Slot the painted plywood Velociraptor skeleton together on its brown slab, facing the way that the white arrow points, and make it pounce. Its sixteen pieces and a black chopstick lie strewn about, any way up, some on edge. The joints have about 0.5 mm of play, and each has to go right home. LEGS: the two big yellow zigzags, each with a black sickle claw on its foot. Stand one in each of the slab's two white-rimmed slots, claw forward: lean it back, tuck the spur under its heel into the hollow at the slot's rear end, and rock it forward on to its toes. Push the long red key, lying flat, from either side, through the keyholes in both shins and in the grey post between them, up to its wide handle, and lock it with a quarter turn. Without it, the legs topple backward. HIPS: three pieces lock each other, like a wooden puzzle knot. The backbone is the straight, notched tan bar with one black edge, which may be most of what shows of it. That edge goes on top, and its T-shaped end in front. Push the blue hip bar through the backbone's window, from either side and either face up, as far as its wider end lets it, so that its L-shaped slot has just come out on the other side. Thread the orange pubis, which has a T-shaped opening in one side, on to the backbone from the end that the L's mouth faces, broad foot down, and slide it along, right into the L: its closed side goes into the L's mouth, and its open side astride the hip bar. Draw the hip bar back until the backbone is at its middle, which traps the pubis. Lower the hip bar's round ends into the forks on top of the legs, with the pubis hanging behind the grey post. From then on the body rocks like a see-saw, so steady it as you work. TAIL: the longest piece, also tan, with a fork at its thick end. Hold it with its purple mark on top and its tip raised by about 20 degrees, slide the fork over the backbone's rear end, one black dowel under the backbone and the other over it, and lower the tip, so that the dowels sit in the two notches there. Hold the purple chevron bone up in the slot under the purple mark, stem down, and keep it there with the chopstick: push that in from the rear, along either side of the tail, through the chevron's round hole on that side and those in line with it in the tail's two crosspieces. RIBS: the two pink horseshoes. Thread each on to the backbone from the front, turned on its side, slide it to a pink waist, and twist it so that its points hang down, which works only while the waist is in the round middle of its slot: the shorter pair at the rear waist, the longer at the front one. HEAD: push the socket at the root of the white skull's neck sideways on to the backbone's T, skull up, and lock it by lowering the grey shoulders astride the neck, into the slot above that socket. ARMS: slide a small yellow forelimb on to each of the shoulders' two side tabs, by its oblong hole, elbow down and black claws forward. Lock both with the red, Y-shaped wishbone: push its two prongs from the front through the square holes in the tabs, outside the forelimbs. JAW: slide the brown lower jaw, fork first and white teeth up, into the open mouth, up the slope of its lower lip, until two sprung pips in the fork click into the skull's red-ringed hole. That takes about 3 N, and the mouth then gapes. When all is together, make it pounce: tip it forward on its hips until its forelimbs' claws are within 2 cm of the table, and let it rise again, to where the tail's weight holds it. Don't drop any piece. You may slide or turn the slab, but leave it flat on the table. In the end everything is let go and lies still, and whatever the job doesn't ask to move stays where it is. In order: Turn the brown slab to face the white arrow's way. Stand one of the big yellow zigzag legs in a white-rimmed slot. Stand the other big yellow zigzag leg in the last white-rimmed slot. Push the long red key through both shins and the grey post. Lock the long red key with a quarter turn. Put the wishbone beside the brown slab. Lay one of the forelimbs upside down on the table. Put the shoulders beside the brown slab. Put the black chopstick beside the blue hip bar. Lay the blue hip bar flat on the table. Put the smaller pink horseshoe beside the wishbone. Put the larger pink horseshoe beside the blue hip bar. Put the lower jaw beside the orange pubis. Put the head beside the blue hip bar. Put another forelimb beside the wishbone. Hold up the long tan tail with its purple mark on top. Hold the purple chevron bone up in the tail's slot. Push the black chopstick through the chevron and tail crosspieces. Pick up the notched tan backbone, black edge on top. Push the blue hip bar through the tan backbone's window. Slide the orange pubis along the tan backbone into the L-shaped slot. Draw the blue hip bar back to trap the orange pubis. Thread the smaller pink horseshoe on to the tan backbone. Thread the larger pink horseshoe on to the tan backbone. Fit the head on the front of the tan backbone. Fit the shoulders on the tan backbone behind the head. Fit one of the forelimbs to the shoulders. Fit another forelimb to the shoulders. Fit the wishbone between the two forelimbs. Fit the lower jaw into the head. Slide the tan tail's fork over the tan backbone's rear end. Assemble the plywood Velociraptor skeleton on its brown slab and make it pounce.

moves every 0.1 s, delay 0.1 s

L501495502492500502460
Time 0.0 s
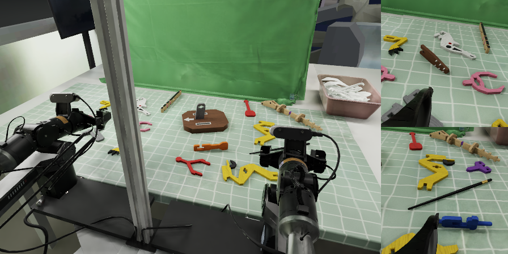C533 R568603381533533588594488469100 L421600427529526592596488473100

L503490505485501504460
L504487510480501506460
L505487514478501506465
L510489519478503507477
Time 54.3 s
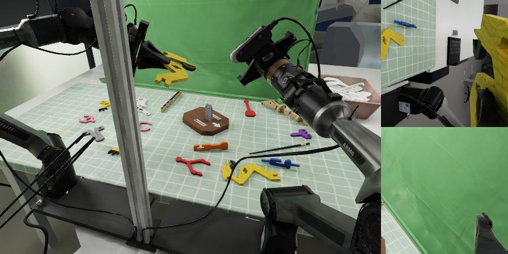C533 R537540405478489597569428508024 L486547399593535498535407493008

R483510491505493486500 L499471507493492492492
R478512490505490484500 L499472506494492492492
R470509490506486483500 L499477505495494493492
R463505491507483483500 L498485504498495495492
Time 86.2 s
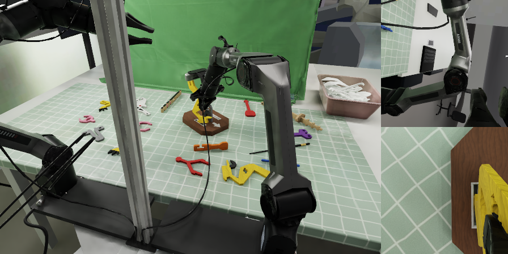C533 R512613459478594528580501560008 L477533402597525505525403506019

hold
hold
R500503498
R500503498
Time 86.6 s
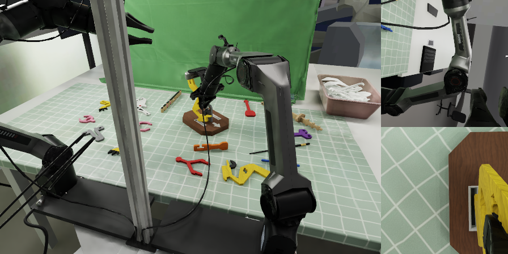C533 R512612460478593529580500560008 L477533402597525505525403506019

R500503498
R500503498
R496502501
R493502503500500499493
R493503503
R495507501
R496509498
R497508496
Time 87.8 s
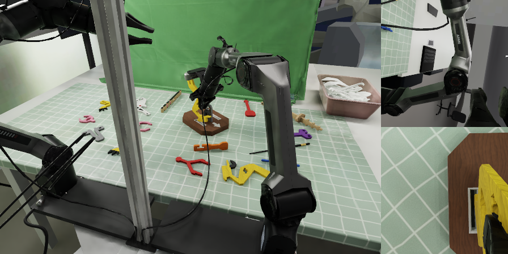C533 R511612460479593531580498560008 L477533402597525505525403506019

R499505499
R497505501
R496505502
R494505502
R497508498
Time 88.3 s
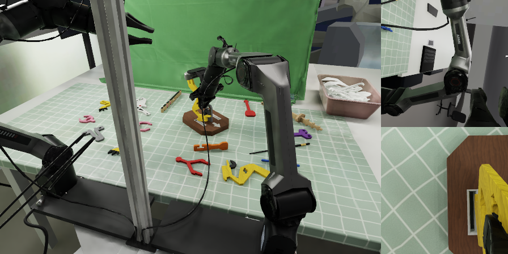C533 R511612461479593532580498560008 L477533402597525505525403506019

R500510495
R501510495
R499509495
R499509495
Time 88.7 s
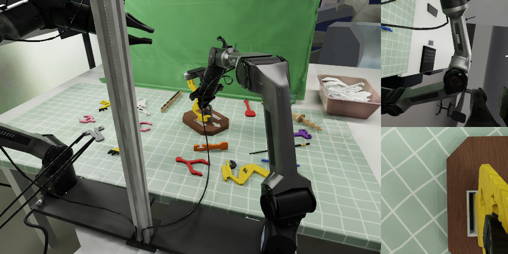C533 R511612461479592532580498560008 L477533402597525505525403506019

R499509495497499500493
R499509496497499500493
R499509496497499499493
R500508496
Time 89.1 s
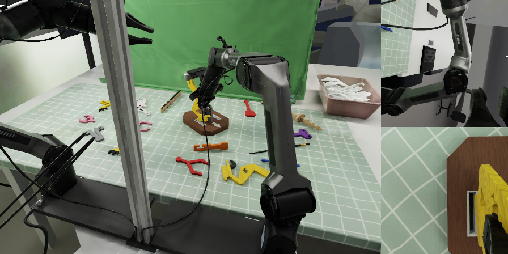C533 R511612461479592532580498560008 L477533402597525505525403506019

R500508496
R500508496
R500507496
R500507496
R500507497
R499506497
R500506498
R498502495498500500493
R496498493497499501493
R497498493497499501493
R498499493
R498499494
R498499494
R498499494
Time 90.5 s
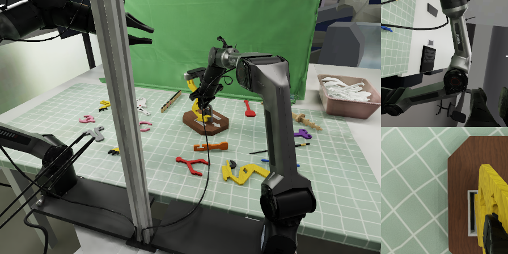C533 R511612461478593531580498560008 L477533402597525505525403506019

R498499494
R499499495
R499499495
R500500492
R501501490
R502501493
R503499500
R496492507
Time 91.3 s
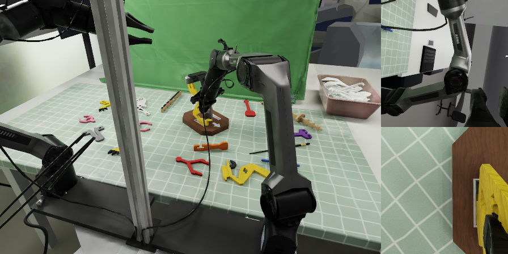C533 R512615458479594527580501560008 L477533402597525505525403506019

R493492509
R492492508503500501494
R491492506503501501494
R493492503504501501494
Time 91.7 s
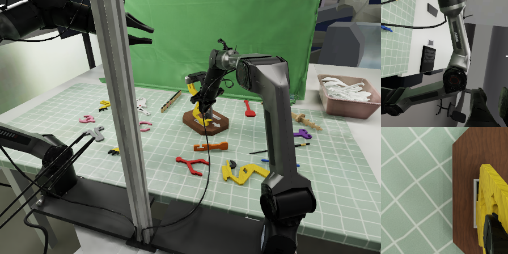C533 R512616458479594526579501561008 L477533402597525505525403506019

R496492501504500501494
R496492501504500502494
R498493500503500501494
R499493500503500501494
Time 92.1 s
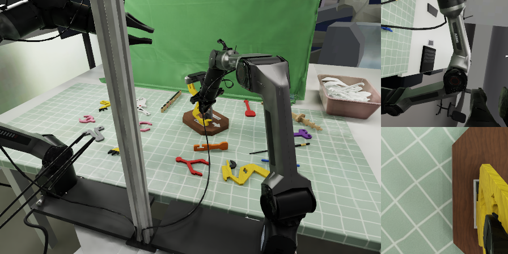C533 R512616458479594527580501560008 L477533402597525505525403506019

R497494502
R495496504
R495496504
R495496504
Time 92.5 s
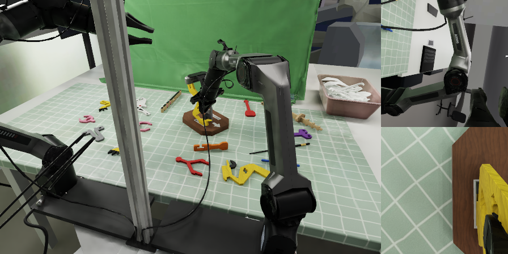C533 R512616458479594527580500560008 L477533402597525505525403506019

R495496504
R495496504
R495496504
R495496504
R495496504
R495496503
R496496502
R496496502
R496496502
R497497502
R497497501
R497497501
R498497501
R498497501
R498497501
R498497501
R498497500
R498497500
R499498500
R499498500
R499498500
R499498500
R499498500
hold
R501500502
R502502504
R503502504
R503504503
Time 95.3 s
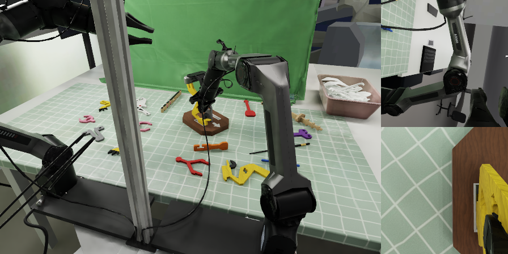C533 R511615459479594528580500560008 L477533402597525505525403506019

R504506503
R503506504501501501493
R502507505503501502493
R502509506504501503493
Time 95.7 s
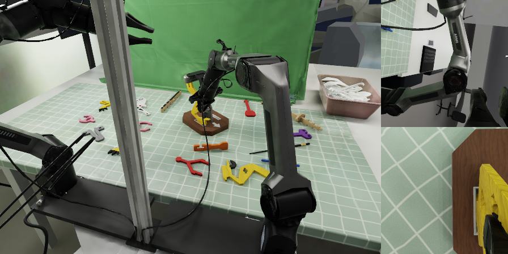C533 R510615460478593530580500560008 L477533402597525505525403506019

R502510505504500503494
R503507504
R505505501
R507504500
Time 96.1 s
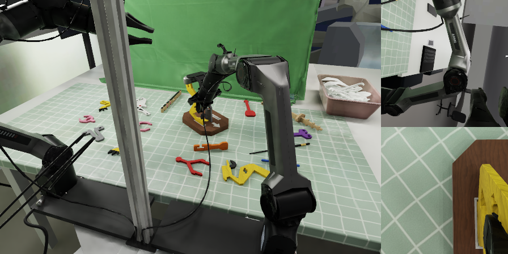C533 R509617462474590534580500560008 L477533402597525505525403506019

R507504499
R507504499
R507504499
R507504499
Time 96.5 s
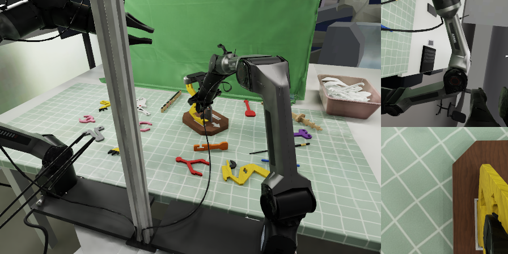C533 R509617462474590534580500560008 L477533402597525505525403506019

R507503499
R506503499
R506503499
R505502499
R505502499
R504502499
R503502499
R502501500
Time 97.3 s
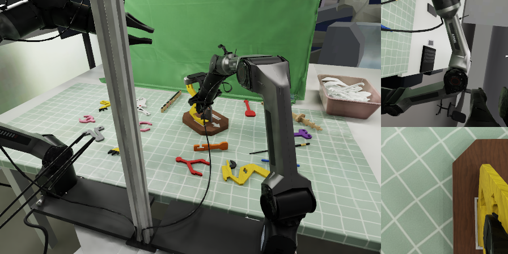C533 R509617462473590534580501560008 L477533402597525505525403506019

R502501500
R502501500
R502501500
hold
R500501501
R498502502500500499494
R498501502
R498502502
R498501502
R498501502
R498502502
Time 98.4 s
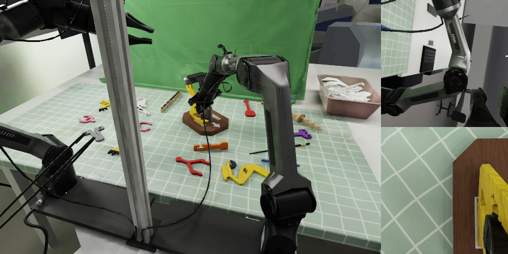C533 R509617462474590534579500561008 L477533402597525505525403506019

R498502502
R499501503
R499502502
R500502502
R500502502
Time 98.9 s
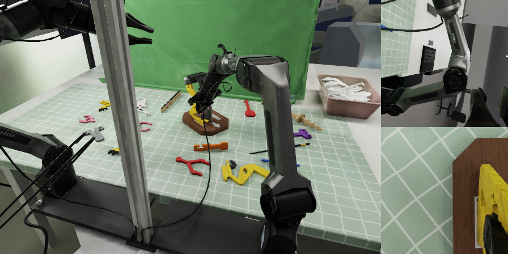C533 R509617462474591533580500561008 L477533402597525505525403506019

R500501501
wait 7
R501500500499501499493
R502499499497501498493
R502499499498500498493
R502499498
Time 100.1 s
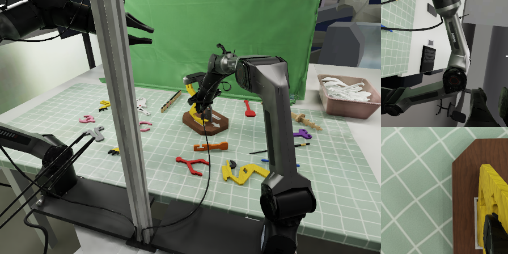C533 R509617462475591533580500560008 L477533402597525505525403506019

R501500497
R501500497
R501500497
R501499497
R501500497
R501500497
R501500497
R501500498
R501499498
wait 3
R501501498
R501503497
R501504498
R502504500501501500493
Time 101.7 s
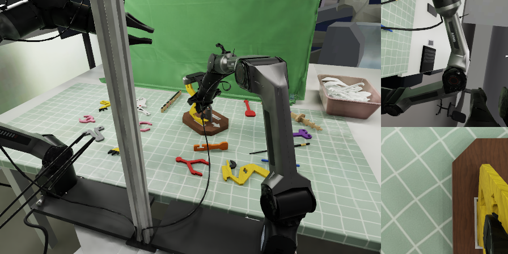C533 R509617462476591533580500560008 L477533402597525505525403506019

R500502500
R498501500
R500501501
R502499503501501501493
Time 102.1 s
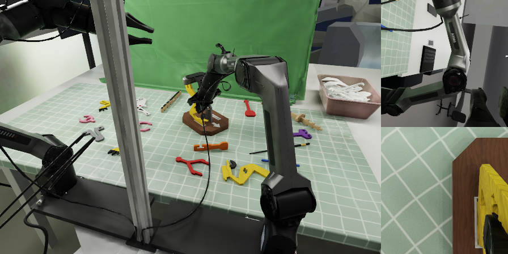C533 R509617462476591533580499561008 L477533402597525505525403506019

R503500504
R503501505
R502503503
R501504502
R500505501
R499505500
R500504502
R500503505
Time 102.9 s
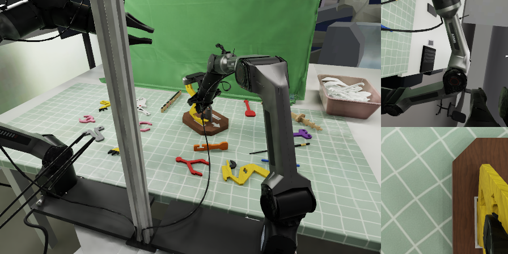C533 R509617462476591534580499561008 L477533402597525505525403506019

R500503505
R500503504
R500503504
R500503504
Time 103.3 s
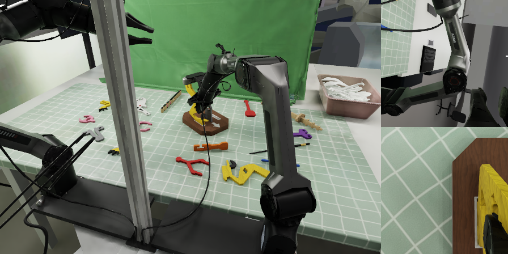C533 R509617462476591533580499561008 L477533402597525505525403506019

R500503504
R500503504
R500503504
R500503504
R502501501499501500493
R504499498497501499493
R503499498
R503499498
R503499499
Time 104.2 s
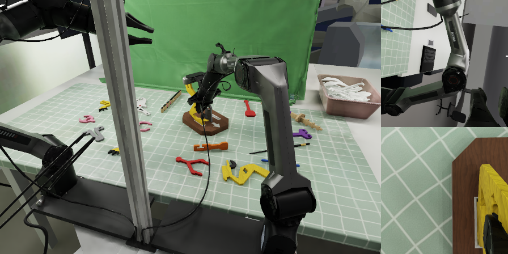C533 R509617462476592532580500560008 L477533402597525505525403506019

R503499499
R503499499
R503499499
R502499499
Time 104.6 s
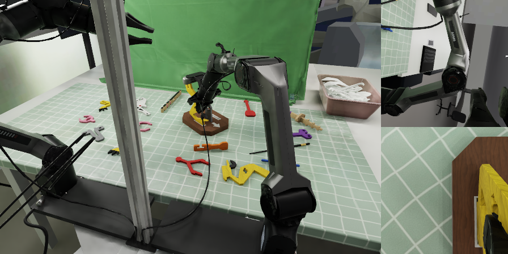C533 R509617462476592532580500560008 L477533402597525505525403506019

R502499500
hold
hold
hold
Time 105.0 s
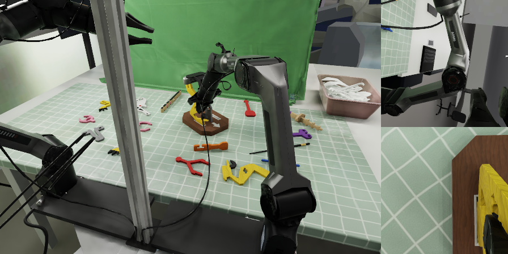C533 R509617462476592531580500560008 L477533402597525505525403506019

hold
R502498502
R503497504502500500493
R502498505
R500499505503500501493
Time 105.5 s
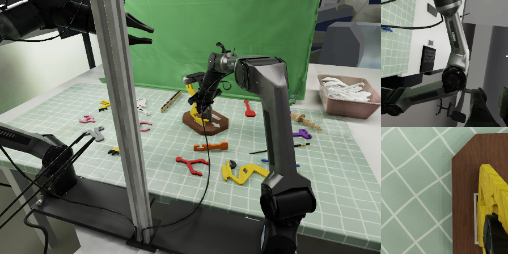C533 R509617461477592531580500560008 L477533402597525505525403506019

R501500504503500501493
R501502504503500501493
R500503502503500501493
R498505501503500501493
R497504501503500501493
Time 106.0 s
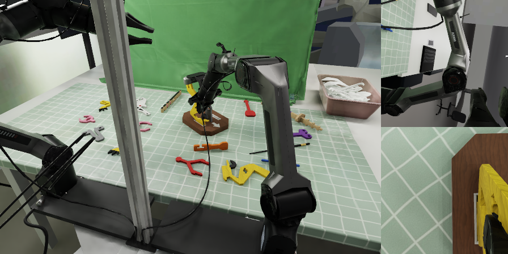C533 R509617461476592531580500560008 L477533402597525505525403506019

R496503501
R497502503
R498500505
R499500506
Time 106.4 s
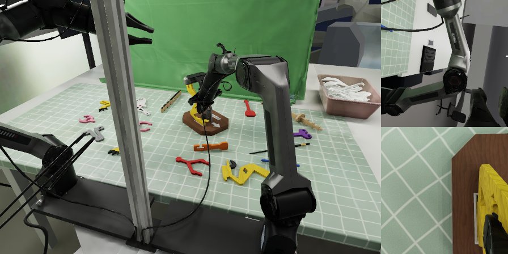C533 R509617461476592532580500560008 L477533402597525505525403506019

R500499507503500501493
R498501506503500501493
R495504506503500501493
R496503506503500501493
R496503506503500501493
R496503506503500502493
R496503506503500502493
R496503506503500501493
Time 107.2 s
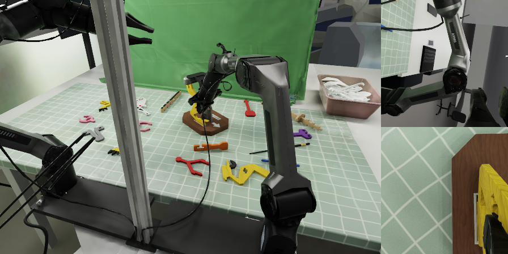C533 R509617461476592532580500560008 L477533402597525505525403506019

R496503505
R496503505
R496503505
R499500502500500499493
R502498498497500497493
R501499498497500497493
R501499498498500497493
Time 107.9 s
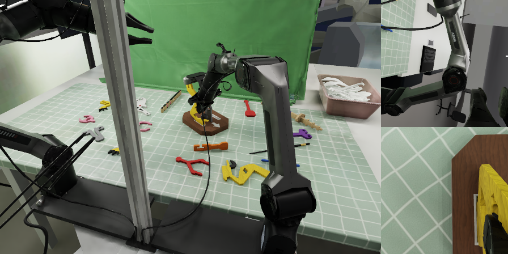C533 R509617461476592531580500560008 L477533402597525505525403506019

hold
hold
hold
hold
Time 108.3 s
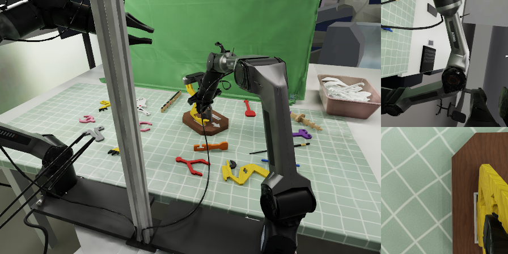C533 R509617461478593531580499560008 L477533402597525505525403506019

hold
hold
hold
hold
